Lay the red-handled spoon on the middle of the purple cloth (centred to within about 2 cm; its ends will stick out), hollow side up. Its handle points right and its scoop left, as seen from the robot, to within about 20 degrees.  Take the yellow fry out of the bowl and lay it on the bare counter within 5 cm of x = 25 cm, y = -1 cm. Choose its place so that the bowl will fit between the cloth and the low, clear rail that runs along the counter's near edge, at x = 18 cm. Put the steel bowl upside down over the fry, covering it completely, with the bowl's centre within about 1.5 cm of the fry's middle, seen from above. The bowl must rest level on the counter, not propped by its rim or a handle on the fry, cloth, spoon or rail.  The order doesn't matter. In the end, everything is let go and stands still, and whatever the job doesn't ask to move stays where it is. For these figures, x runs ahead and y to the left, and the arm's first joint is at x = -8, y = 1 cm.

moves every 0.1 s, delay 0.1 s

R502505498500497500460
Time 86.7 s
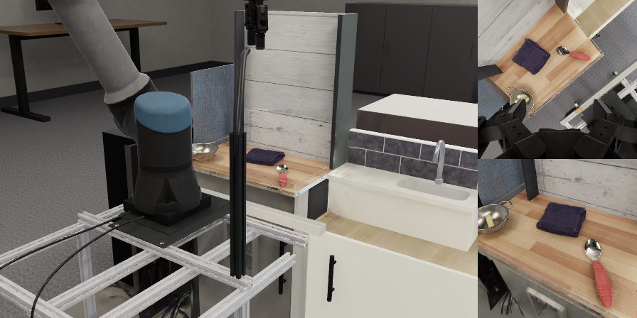C518 R515537580501600500521500402085

R505510496500495500460
R507516494500493500460
R508520492500491500490
R508522492500490500460
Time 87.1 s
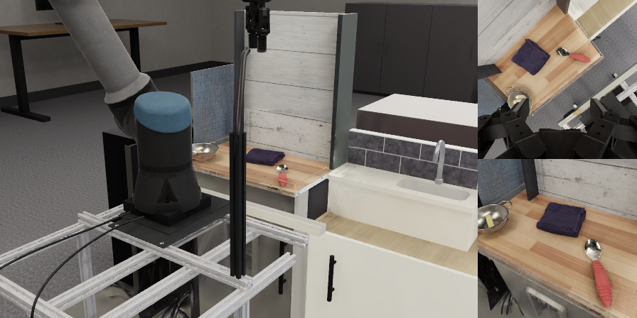C518 R516538579501600500524500403070

R508523491500490500471
R507520492500491501486
R506520492500491501489
R506520492500490501493
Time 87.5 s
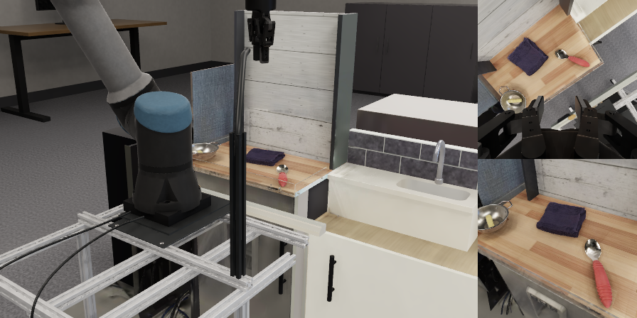C518 R518543577502600501532500405038

R507522492500490501500
R507523492499489500500
R508524492499489500500
R508524492499489500500
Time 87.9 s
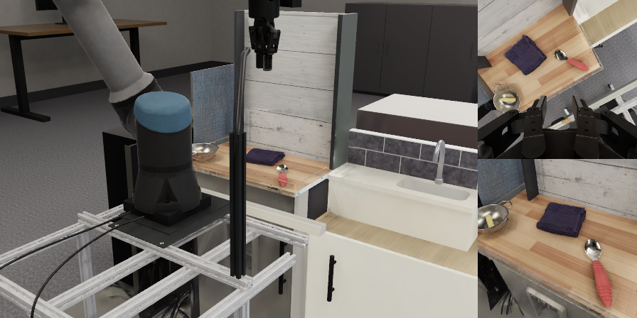C518 R520548576501600501540500408034

R506520493500491501500
R505520493500491501500
R505521493500491501500
R506523493500490501500
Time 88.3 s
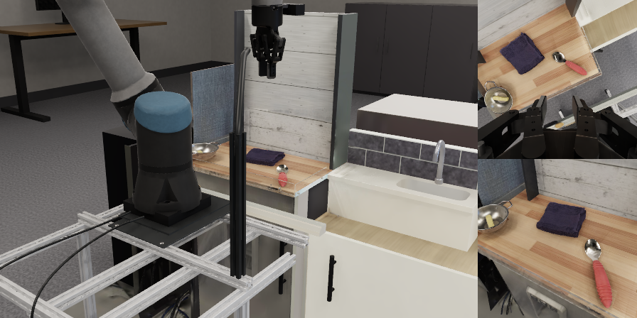C518 R522552574502600501547500412034

R506524493499489501500
R507525493499489501500
R506524493499489501500
R506524493500489501500
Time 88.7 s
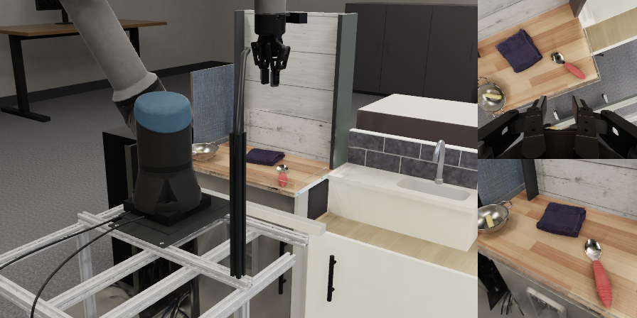C518 R524557573501600501555500416034

R506525493500488501500
R506525493500488501500
R506526493500488501500
R505526493499488501500
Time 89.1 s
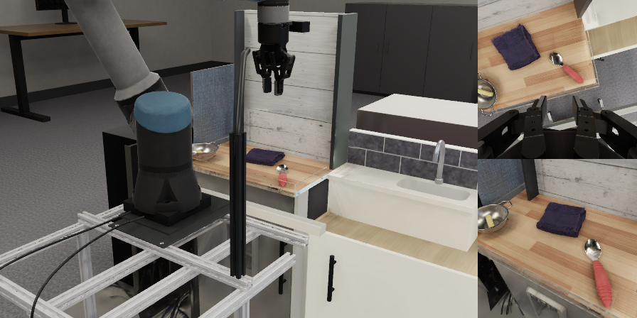C518 R526562571501600501562500422034

R504523493499489501500
R504523494499489501500
R504523494500488501500
R504524494500488501500
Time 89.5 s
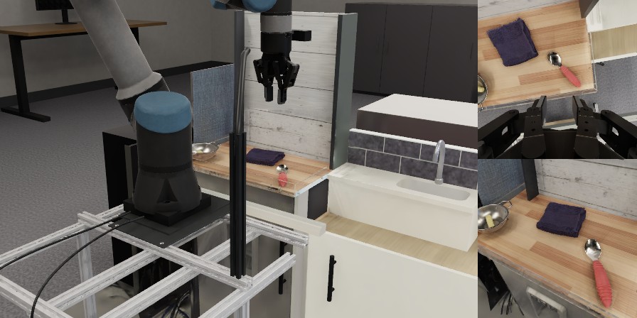C518 R527567570501600500570500428034

R504525493500487500500
R504526493500487500500
R503522495500490500500
R503522495500489501500
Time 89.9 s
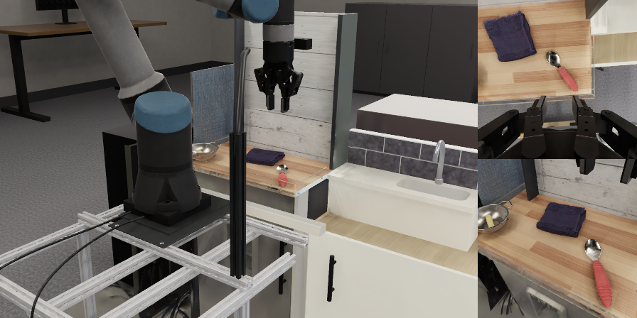C518 R529572568501600501577500436034

R503522495499489501500
R503524495499488501500
R503525495499487501500
R503526495500487501500
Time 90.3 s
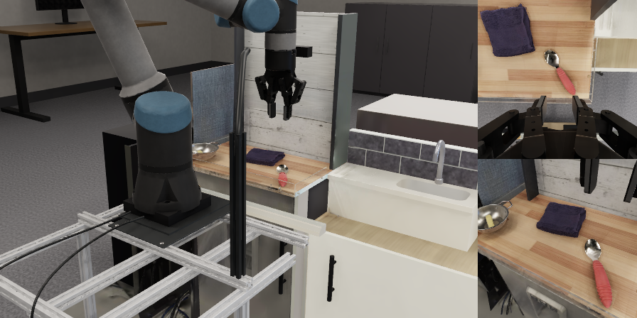C518 R530577567501600500582499443034

R502526495500487501500
R502526495500486501500
R502527495500486501500
R502527496500485501500
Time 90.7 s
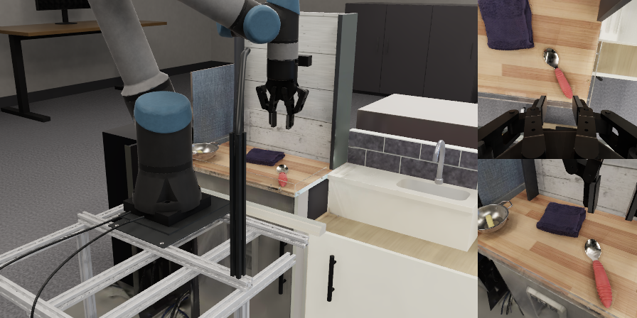C518 R531583566501600501588500453034

R501525496500487501500
R501524497499487501500
R500523497499488501500
R500522497499488501500
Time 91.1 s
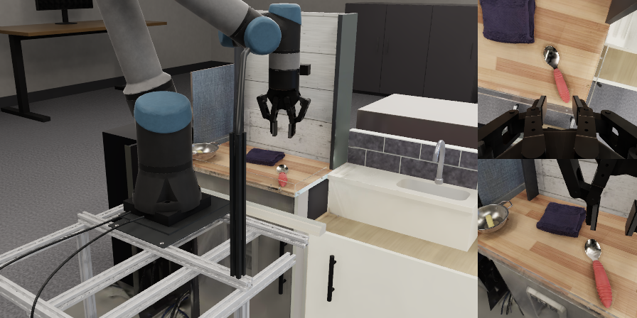C518 R532588566501600501593500463034

R499521497500489501500
R499520497500489501500
R499518498500490501500
R499516498500491501500
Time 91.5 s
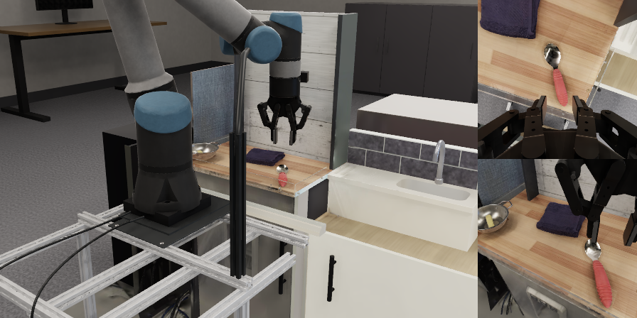C518 R532593565500600500596500472034

R498515498500492501500
R498514498500493501500
R498513499500494500500
R498512499500494500500
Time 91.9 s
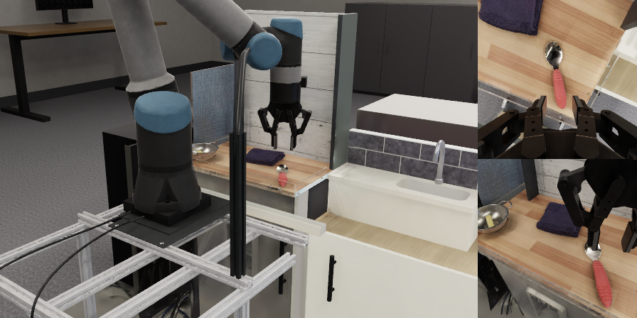C518 R533596565500600500598500479034

R498511499500495500500
R497510499500495501500
R497509499499496501500
R497509499499496501500
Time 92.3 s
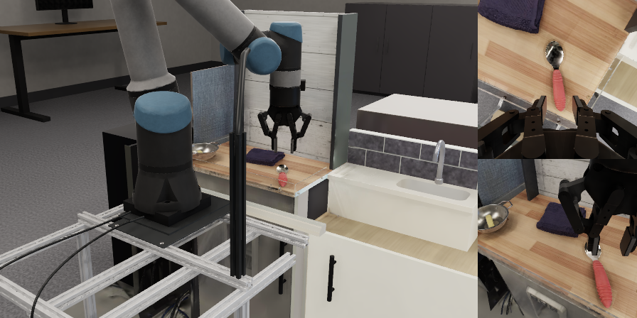C518 R533598565501600500599499483034

R497508499499496501500
R497508499500496501500
R497507499500497501500
R497507499500497501500
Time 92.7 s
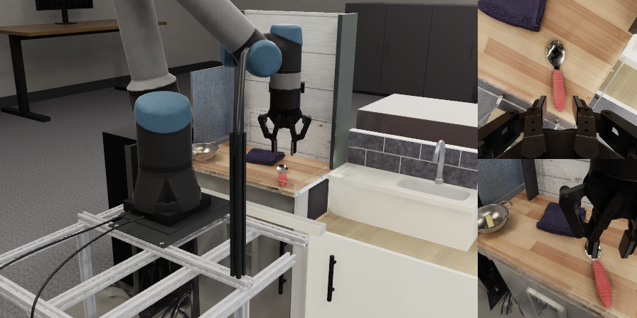C518 R533599565501600500599499486034

R498507499
R498507499500497501500
R498506499
R497506499500497501500
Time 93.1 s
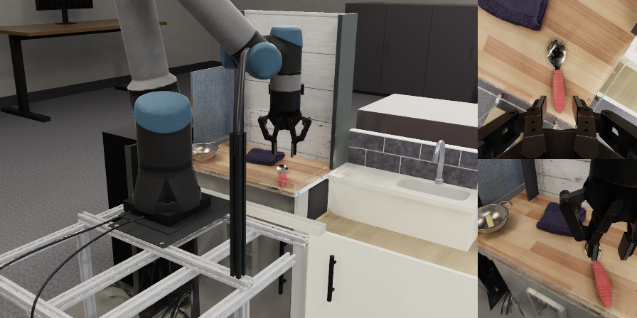C518 R533601565500600500599500489034

R497506499500497501500
R497507499500497501500
R497507499
R497506499
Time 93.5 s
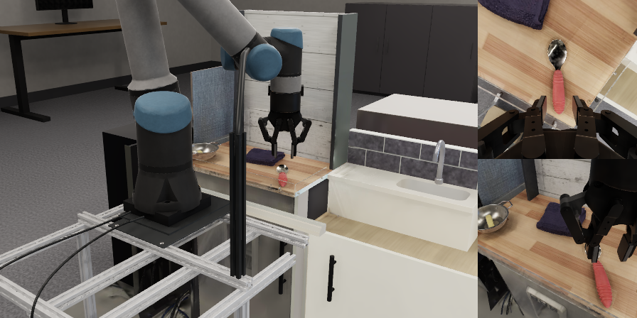C518 R533601565500600500600500491034

R497504499
R497503500
R498503500
R498503500
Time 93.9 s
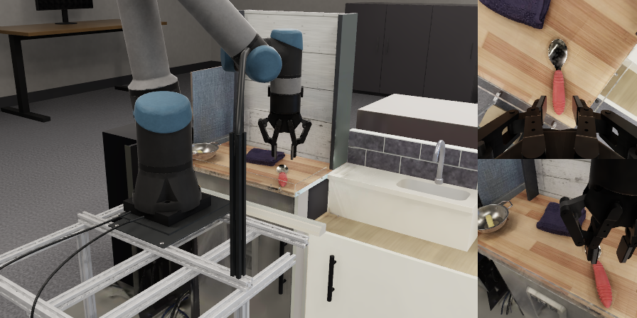C518 R533602565500600500600500492034

R498502500
hold
hold
hold
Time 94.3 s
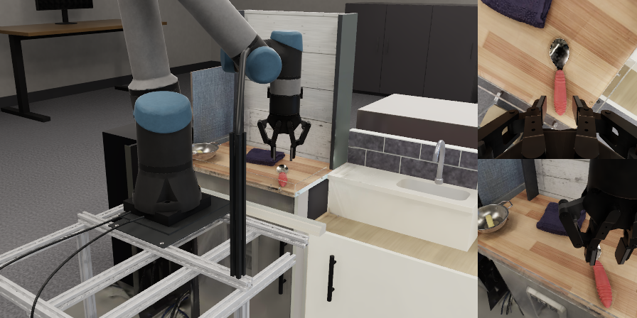C518 R532603565499600500600501492034

hold
R501504500
R501509500
R501513499
R501515499
R500515499
R500514499
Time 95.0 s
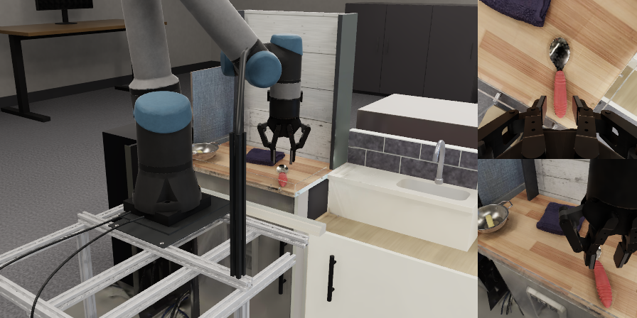C518 R532606565499600500600501492034

R500513499
R501512499
R501511499
R501508500
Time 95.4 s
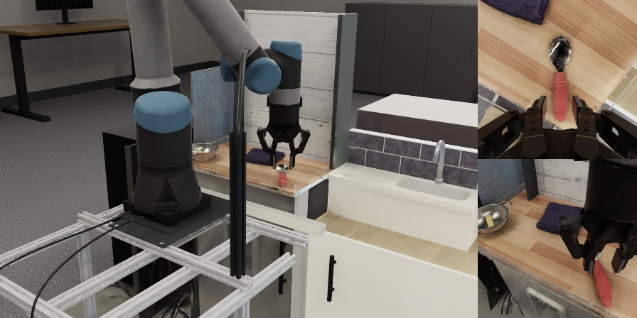C518 R532609564499600500600501492034

R501507500
R501507500
R501506500
R501506500
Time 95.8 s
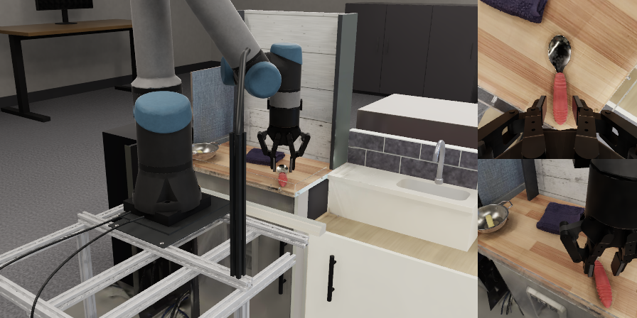C518 R532611564499600500600501492034

R500506500
R500506500
R500505500
R500505500
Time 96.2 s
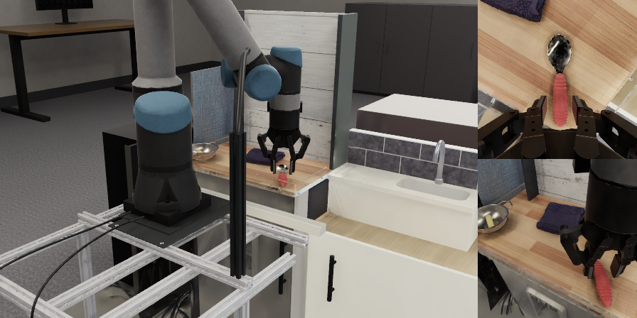C518 R532612564499600500600501492034

R500504500
R501504500
R501504500
R501504500
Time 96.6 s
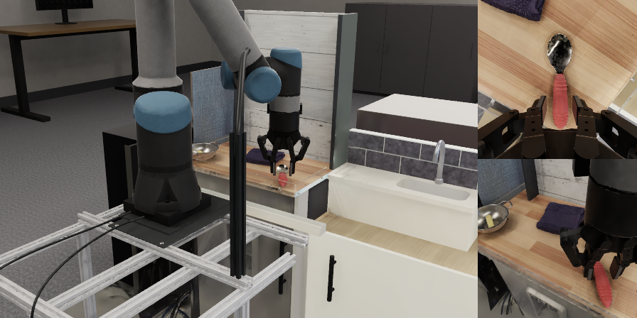C518 R532613564499600500600501492034

R500504500
R500504500
R500504500
R500504500
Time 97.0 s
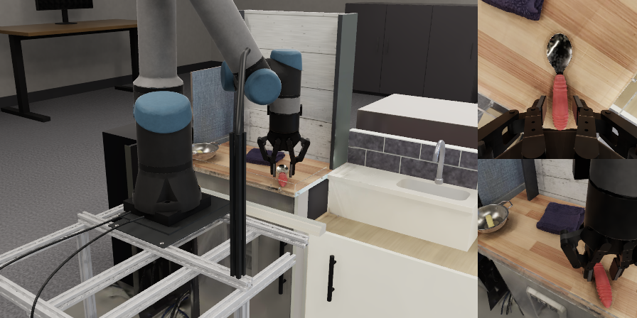C518 R532614564499600500600501492034

R500504500
R500503500
R501502500
hold
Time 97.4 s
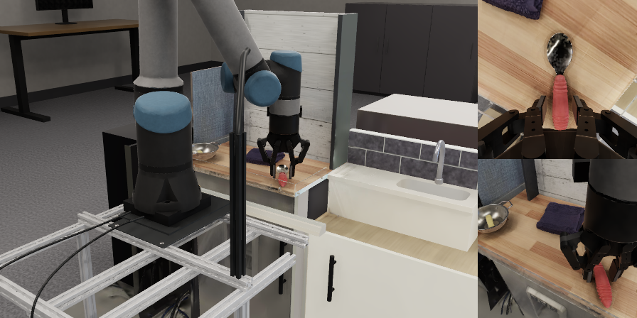C518 R532615564499600500600501492034

hold
hold
hold
hold
R500499500500500499466
